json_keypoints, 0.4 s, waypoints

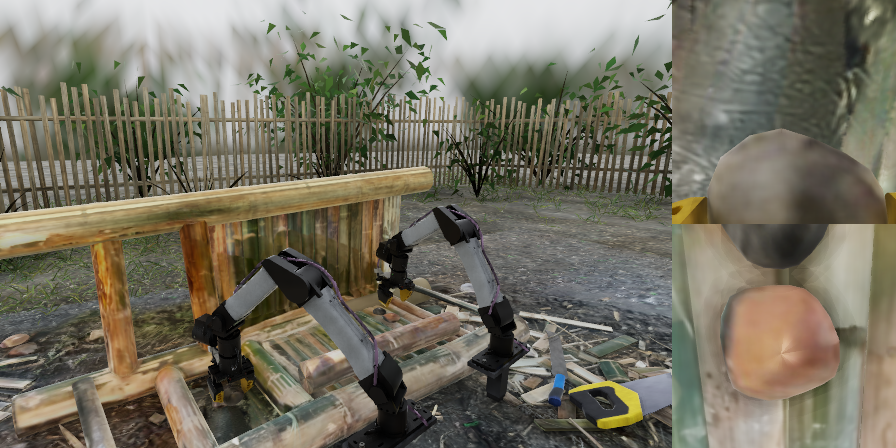R 428 -257 176, 14 -3 -99, -9 -100 2, 79. L 408 407 109, 12 -4 -99, -9 -100 3, 57. Camera -466 773 781, 75 -62 -22, -64 -77 0
{"right": {"points": [411.6, -253.6, 295.0, 432.3, -207.4, 175.4, 423.3, -306.5, 177.0]}, "left": {"points": [393.9, 412.1, 227.8, 404.8, 368.4, 110.1, 411.9, 445.4, 107.5]}}

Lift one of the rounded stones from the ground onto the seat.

{"right": {"points": [406.5, -252.0, 316.6, 430.9, -205.7, 197.7, 421.9, -304.9, 199.0]}, "left": {"points": [393.5, 405.4, 312.6, 407.7, 366.0, 194.4, 414.4, 438.4, 193.5]}}
